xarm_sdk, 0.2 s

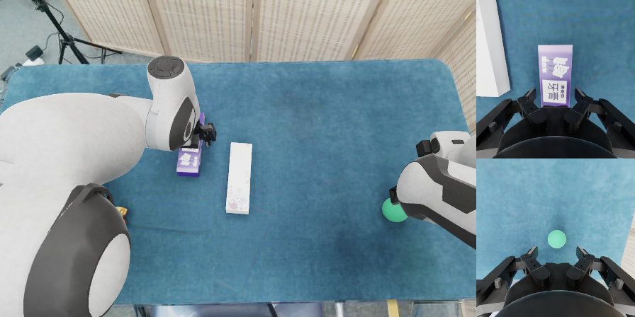R 436 -383 126, 0 0 -100, 7 -100 0, 85. L 601 163 27, -1 0 -100, 0 100 0, 85. Camera 220 5 843, 38 3 -92, 5 -100 -1
right.set_servo_cartesian([435.8, -382.9, 126.5, 179.9, 0.1, 3.8])
right.set_gripper_position(850)
left.set_servo_cartesian([601.3, 162.7, 26.8, -179.7, -0.4, -180.0])
left.set_gripper_position(849)

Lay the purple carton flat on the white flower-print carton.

right.set_servo_cartesian([435.8, -382.9, 126.5, 179.8, 0.1, 3.8])
right.set_gripper_position(845)
left.set_servo_cartesian([602.5, 162.6, 19.4, -179.6, -0.3, -180.0])
